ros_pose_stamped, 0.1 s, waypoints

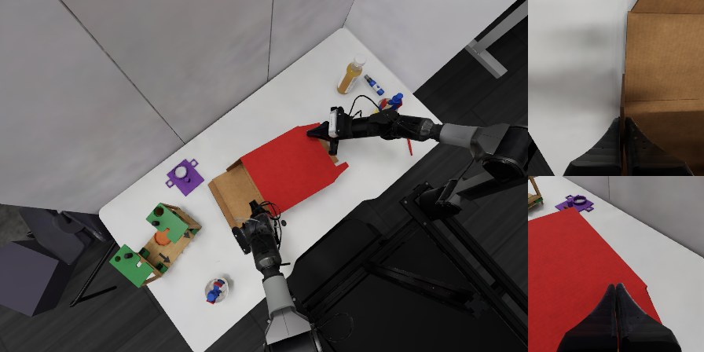R 414 -101 172, 59 62 -53, 73 -69 0, 0. L 292 172 98, 3 -15 -99, 99 -12 5, 3. Camera 280 197 948, 15 -13 -98, -62 -78 1
right_pose: {position: {x: 0.4136, y: -0.1009, z: 0.1718}, orientation: {x: -0.803, y: -0.345, z: -0.447, w: 0.192}}
right_gripper: {position: 0.0000}
left_pose: {position: {x: 0.2921, y: 0.1719, z: 0.0985}, orientation: {x: 0.747, y: 0.660, z: -0.037, w: 0.068}}
left_gripper: {position: 0.0030}

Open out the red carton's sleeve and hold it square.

right_pose: {position: {x: 0.4140, y: -0.1016, z: 0.1718}, orientation: {x: -0.803, y: -0.346, z: -0.447, w: 0.191}}
left_pose: {position: {x: 0.2833, y: 0.1726, z: 0.0924}, orientation: {x: 0.743, y: 0.665, z: -0.054, w: 0.048}}
left_gripper: {position: 0.0000}
